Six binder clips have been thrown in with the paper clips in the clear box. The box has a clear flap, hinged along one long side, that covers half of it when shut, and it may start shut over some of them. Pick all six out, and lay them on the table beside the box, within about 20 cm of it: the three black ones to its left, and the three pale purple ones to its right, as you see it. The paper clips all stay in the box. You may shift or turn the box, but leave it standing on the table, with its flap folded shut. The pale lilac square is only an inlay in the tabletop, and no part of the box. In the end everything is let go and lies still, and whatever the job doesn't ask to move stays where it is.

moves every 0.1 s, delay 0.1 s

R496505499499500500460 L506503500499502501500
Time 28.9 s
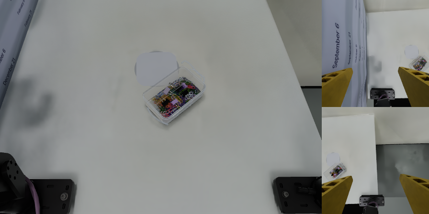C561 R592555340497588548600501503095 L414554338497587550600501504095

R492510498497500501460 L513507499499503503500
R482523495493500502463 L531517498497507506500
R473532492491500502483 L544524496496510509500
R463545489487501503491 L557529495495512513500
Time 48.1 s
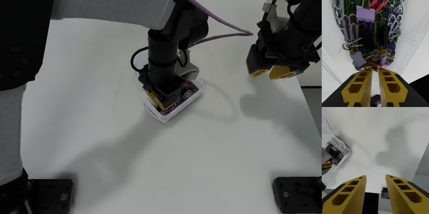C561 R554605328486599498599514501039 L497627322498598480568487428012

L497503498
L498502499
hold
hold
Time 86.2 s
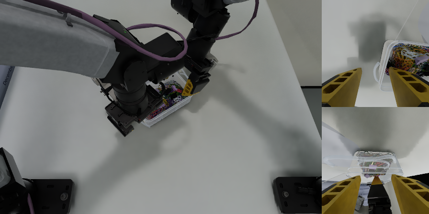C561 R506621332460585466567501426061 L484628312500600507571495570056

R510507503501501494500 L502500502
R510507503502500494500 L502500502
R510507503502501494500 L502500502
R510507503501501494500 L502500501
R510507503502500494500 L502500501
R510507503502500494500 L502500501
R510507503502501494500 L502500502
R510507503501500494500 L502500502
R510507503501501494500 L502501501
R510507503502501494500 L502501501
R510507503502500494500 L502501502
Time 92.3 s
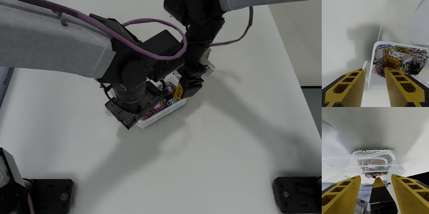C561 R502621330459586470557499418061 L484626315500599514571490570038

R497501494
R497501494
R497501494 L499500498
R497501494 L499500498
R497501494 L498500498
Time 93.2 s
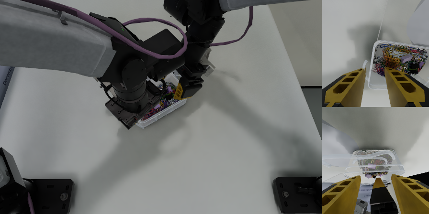C561 R502621330459586470557499418061 L484626315500599514571490570038

R497501494 L497500500500500501500
R497501494 L495500500501500502500
R497501494 L493502500501500504500
R497501494 L491503500501500505500
R497501494 L490505501501500506500
R497501494 L490508502501500507500
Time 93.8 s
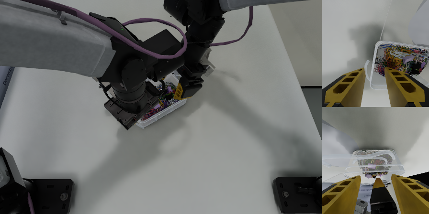C561 R502621330459586470557499418061 L483626315499599513571492570038

R497501494 L491510502501500507500
R497501494 L492512502500500507500
R497501494 L492513502500500506500
R497501494 L493511502500500506500
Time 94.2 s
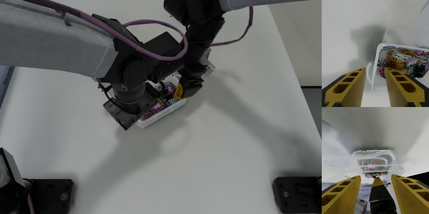C561 R502621330459586470557499418061 L482627315496599513571494570038

R497501494 L494509502500500505500
R497501494 L495508502500500504500
R497501494 L495507502501500504500
R497501494 L496506501501500503500
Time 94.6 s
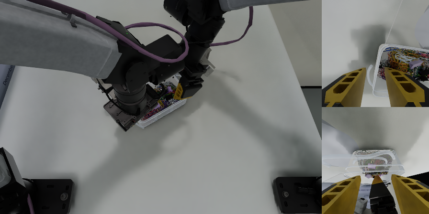C561 R502621330459586470557499418061 L482628314494599512571496570038

R497501494 L496506501501500503500
R497501494 L496505502501500503500
R497501494 L497504501
R497501494 L498502501
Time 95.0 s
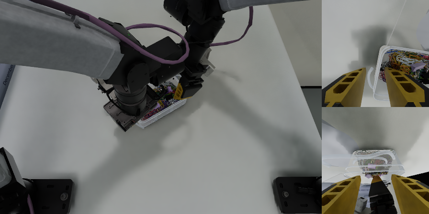C561 R502621330459586470557499418061 L481629315492599513571497570038

R497501494
R497501494
R497501494
R497501494
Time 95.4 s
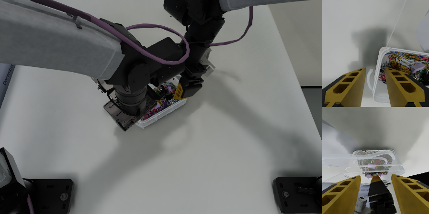C561 R502621330459586470557499418061 L481630315491599513571497570038

R497501494 L499501499
R498501495 L499501499
R500503496 L499501499
R501504497 L499501499
R502506497 L499501499
R502507497
R502509497
R502510497
R502511497
R502511497
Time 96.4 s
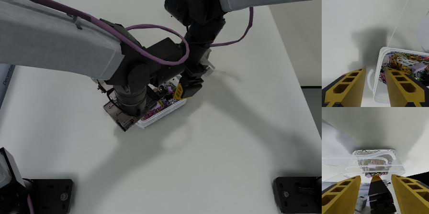C561 R502621330457585470557500418061 L481630315491599513571497570038

R503512497
R503513497500499497500
R503514497500499497500
R503515497500499497500
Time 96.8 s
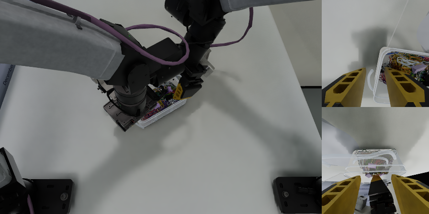C561 R502621330457585470557500418061 L481630315491599513571497570038

R503516497500499497500
R503517497500499497500
R503517497500499497500
R504518497500499497500
R504518497500499496500
R504519497500499496500
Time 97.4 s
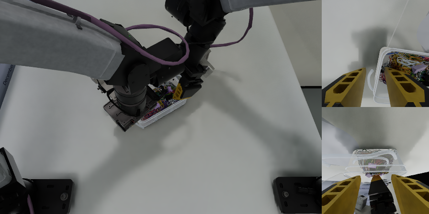C561 R501621330456585470557500418061 L481630315491599513571497570038

R504519498500498496500
R504520497500498496500
R504521497500498496500 L498500498499500501500
R504522497500498496500 L496500496498500502500
R504522497500499496500 L495500496498500503500
R504523497500498496500 L494500495498500503500
R504523497500498495500 L494499496
R505523497500498495500 L495497497
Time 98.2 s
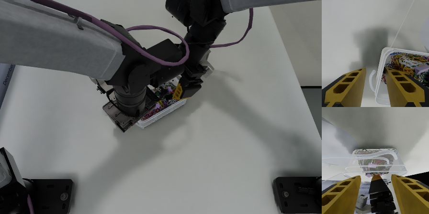C561 R501621330455584470557501418061 L480630315490599512571499570038

R505524498500498495500 L495495497
R504525497500498495500 L495493497
R504526497500498495500 L495490497
R505526497500498495500 L495487496500500500500
R505527498500498495500 L495485496
R506527498501498494500 L495483496501500499500
